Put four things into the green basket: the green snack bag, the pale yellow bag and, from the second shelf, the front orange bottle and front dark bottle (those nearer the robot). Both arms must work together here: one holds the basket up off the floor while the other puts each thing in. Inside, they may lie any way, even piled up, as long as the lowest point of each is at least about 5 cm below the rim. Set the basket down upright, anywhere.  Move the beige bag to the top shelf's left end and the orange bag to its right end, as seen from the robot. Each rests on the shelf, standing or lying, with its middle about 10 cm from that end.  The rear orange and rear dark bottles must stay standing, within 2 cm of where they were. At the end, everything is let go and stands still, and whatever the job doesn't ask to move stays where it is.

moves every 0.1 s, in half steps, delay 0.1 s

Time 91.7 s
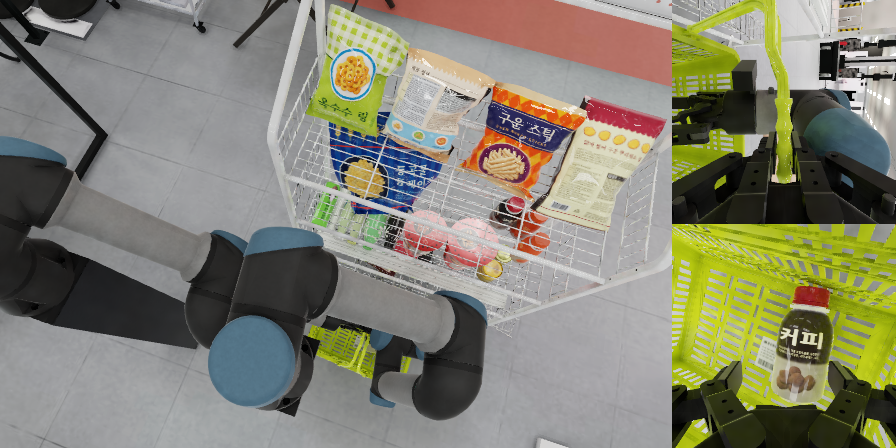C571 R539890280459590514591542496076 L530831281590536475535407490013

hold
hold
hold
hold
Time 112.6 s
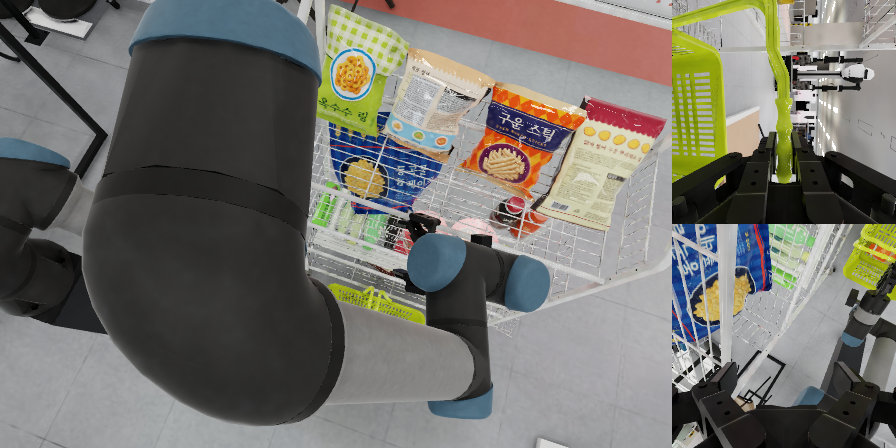C571 R532698312453578541493544410084 L528818282597512479512401498013

R447320654477550512500
R451336670479546511500
R453348682480544510500
R457366696482542509500
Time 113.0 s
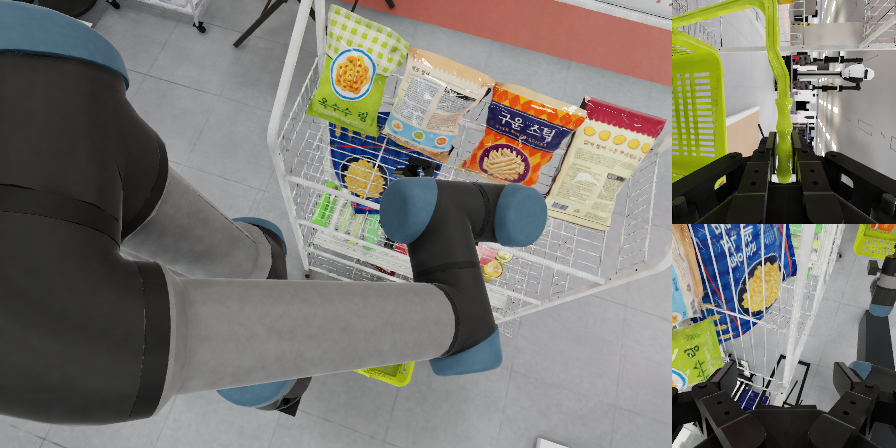C571 R527679327457580542475534410084 L528818282597512479512401498013

R458380706484538508500
R461394716486536507500
R464404722488534508500
R469418721490532507500
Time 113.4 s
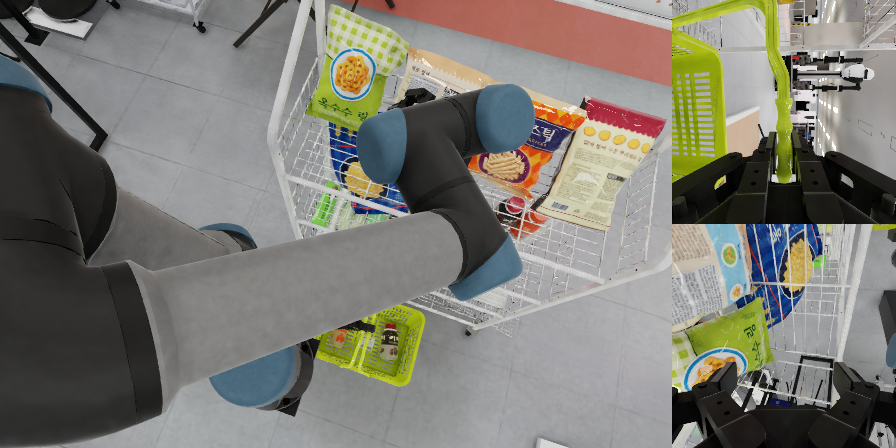C571 R522662354463582543457525414084 L528818282597512479512401498013

R473428717490530507500
R484452695492524506500
R493472673494518505500
R503494640496512505500
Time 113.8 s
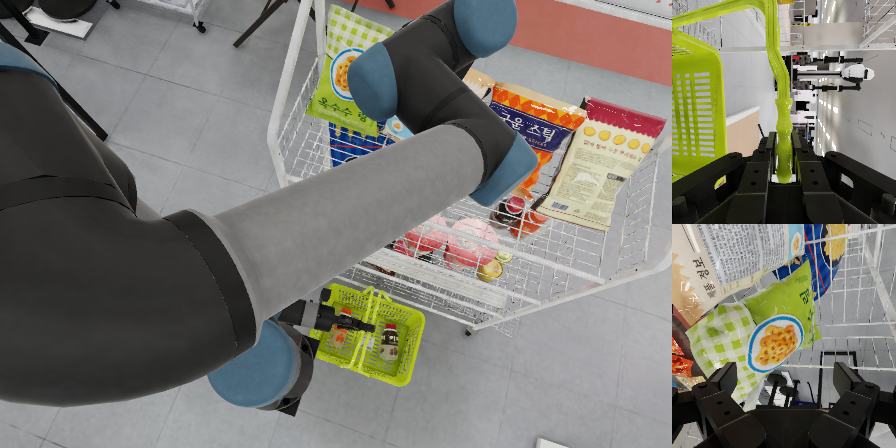C571 R519652379466583544446521419084 L528818282597512479512401498013

R512508613496506502500
R511512578
R507512548
R505508527
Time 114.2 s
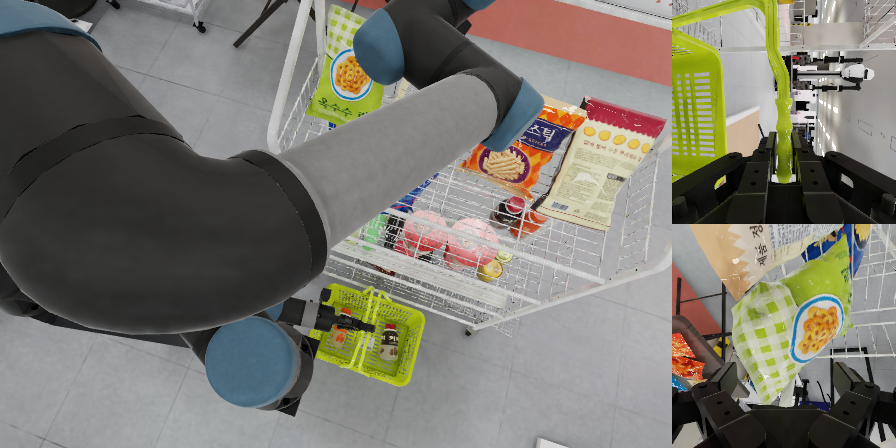C571 R520652393467583544442519421084 L528818282597512479512401498013

R503506514
R502504508
R500504504
R499504503
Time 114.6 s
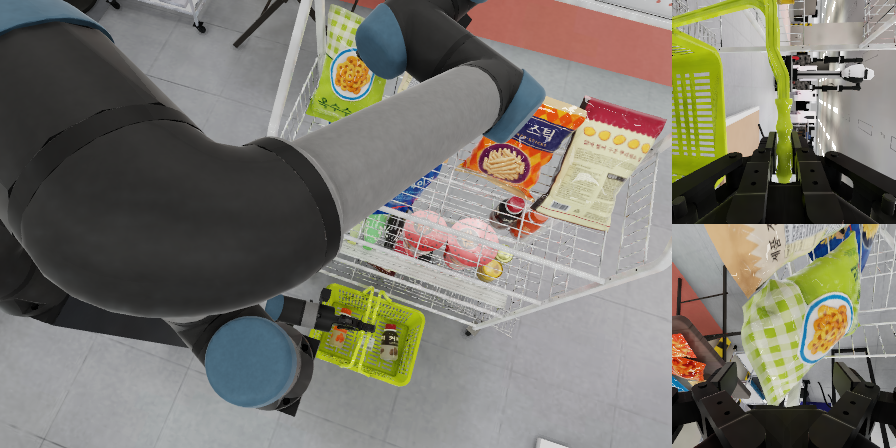C571 R520652395467583544442519421084 L528818282597512479512401498013

R499504503
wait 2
R496516509
R490530516
R483548524
R478560532
R475564531
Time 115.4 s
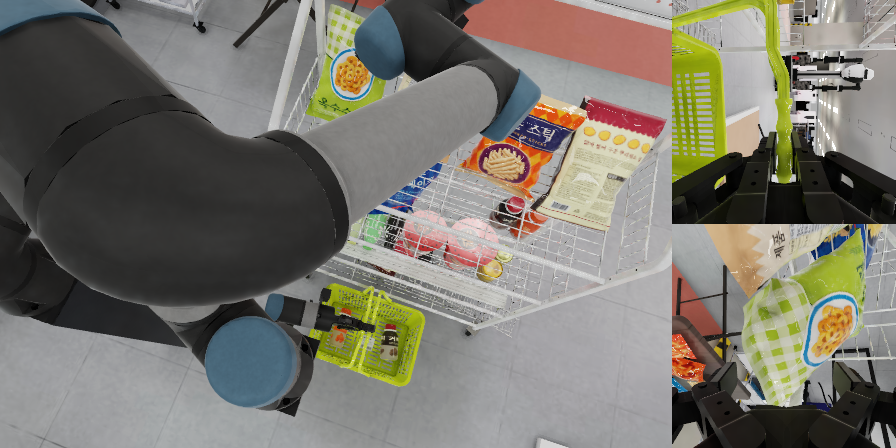C571 R520655397467583544442519420084 L528818282597512479512401498013

R475562531500498500500
R480548522
R487534514
R488518495496496502494
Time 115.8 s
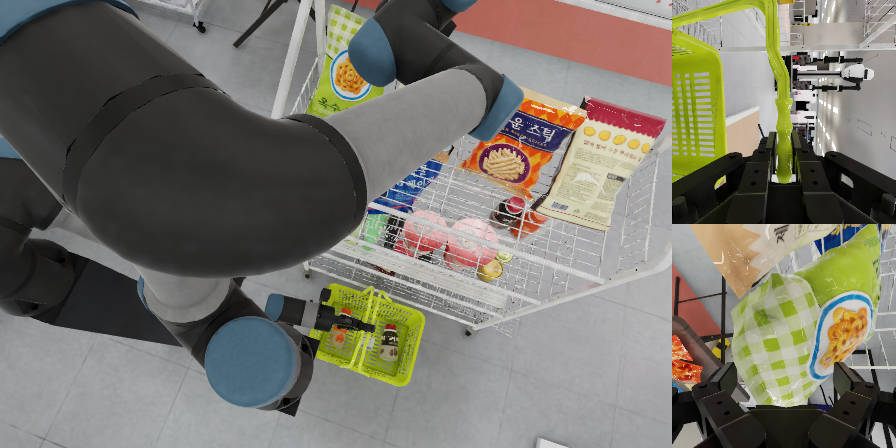C571 R517661401467583544443519420084 L528818282597512479512401498013

R489506479493494504494
R487498462488490506486
R487490448486488507486
R487482441483486507482
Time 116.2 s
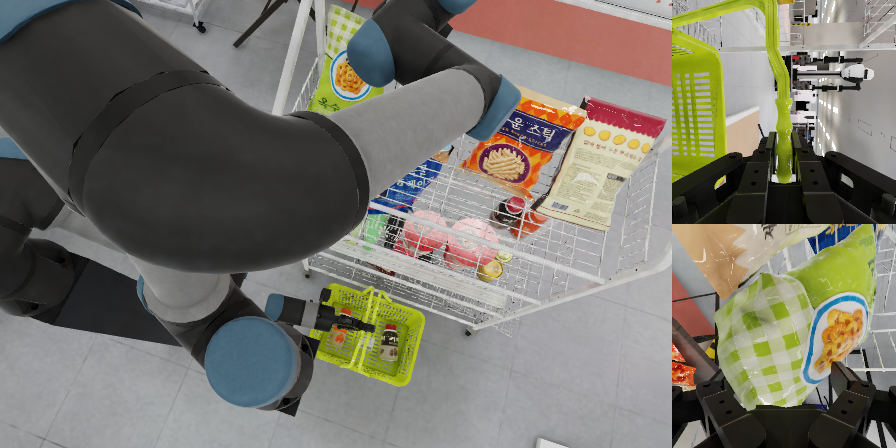C571 R516663400465584541445517418079 L528818282597512479512401498013

R489478436483486507484
R490476433481484507480
R489476431481484507483
R491476435481486507482
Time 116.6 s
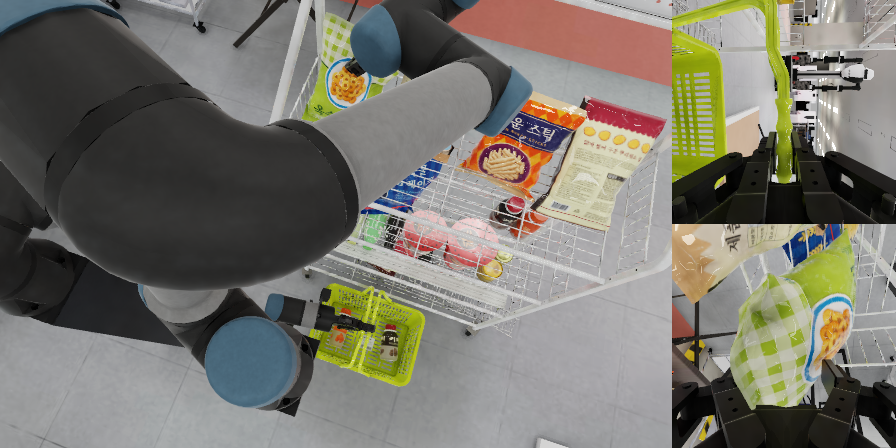C571 R514661393460586533449509414063 L528818282597512479512401498013

R490478438483486507485
R494482454488490504460
R497484468492494502460
R500488482496496500460
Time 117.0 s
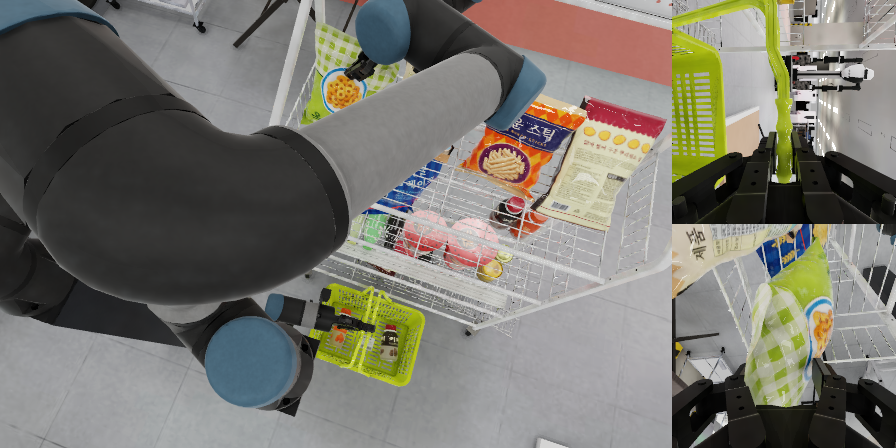C571 R513659386456586524454501411048 L528818282597512479512401498013

R502490490498498501460
R502492495500500500461
R503494496500500500462
R503494496500500500463
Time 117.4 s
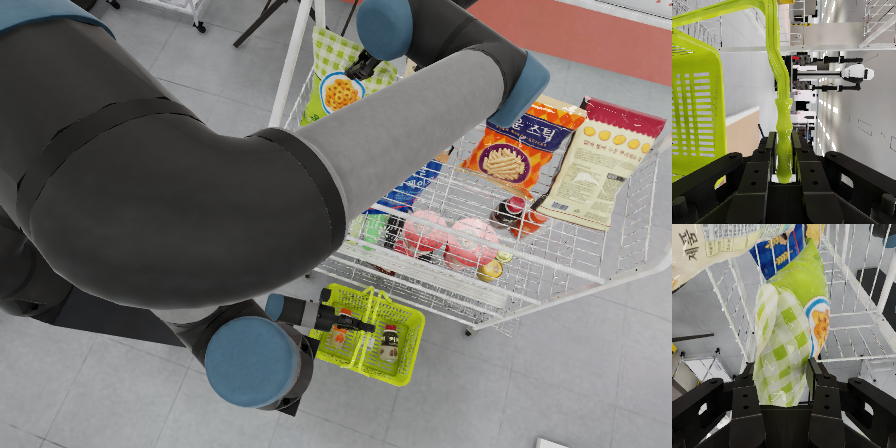C571 R512658384455587522455500411037 L528818282597512479512401498013

R503496496500500500463
R503496496
R504496498
R504496498
R504496498
R504496498
R502496499
R502496499
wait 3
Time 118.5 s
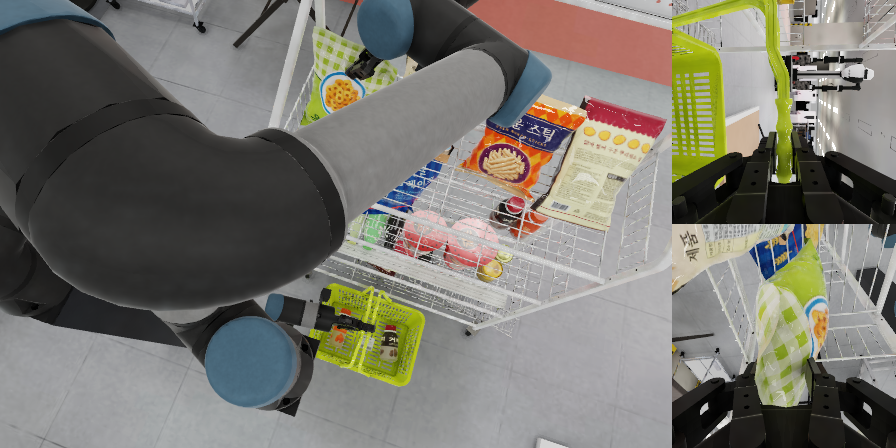C571 R512658384455587522455500411035 L528818282597512479512401498013

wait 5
R502482490
R504462482
R509444457
R514432432
R524438386500502500490
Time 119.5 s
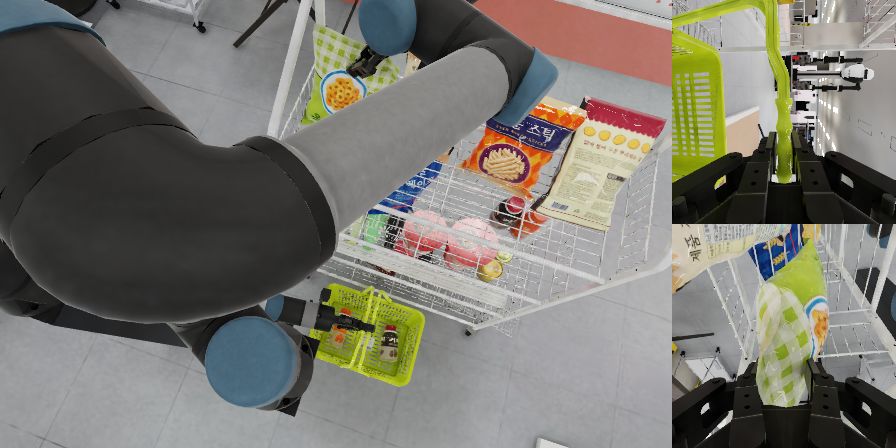C571 R513655383455587522455500411034 L528818282597512479512401498013

R533446347499504498490
R551466316495512498490
R567482299490520498490
R586500293483530498490
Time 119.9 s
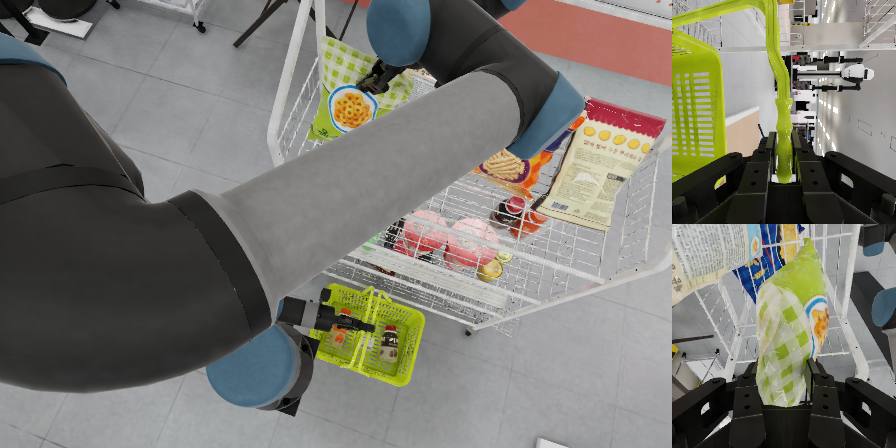C571 R518647365456587523453500412034 L528818282597512479512401498013

R601514292480538497490
R611524293476544497490
R617530295475548495490
R619542296473550496490
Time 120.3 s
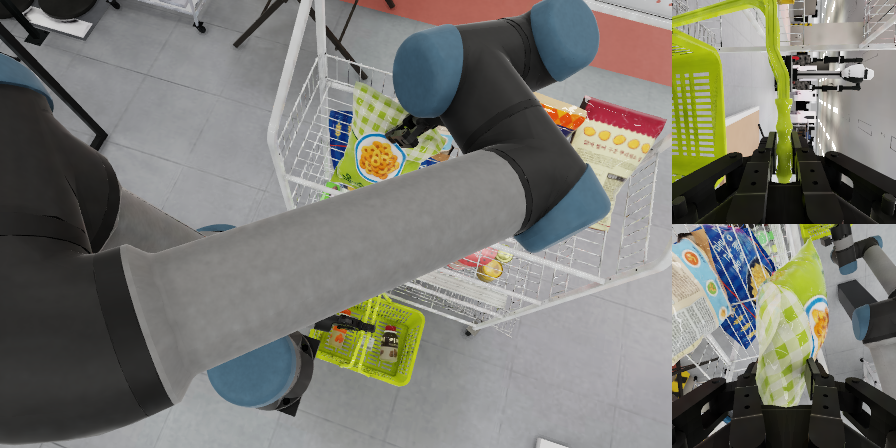C571 R530647341461589522441494420034 L528818282597512479512401498013

R619552299476552497490
R616574307477554499490
R614592312479556499490
R608618327483556502490
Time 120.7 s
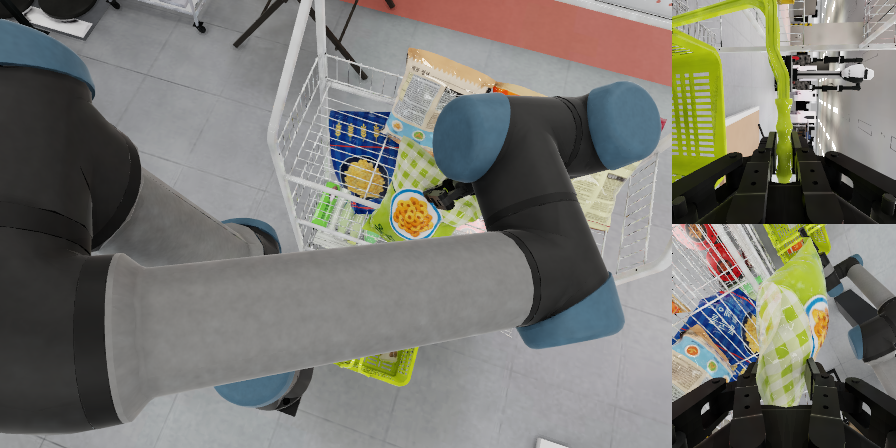C571 R543651319467592521427489433034 L528818282597512479512401498013

R600640337484558504490
R590666356489556506490
R580686373493556508490
R567704395498554510490
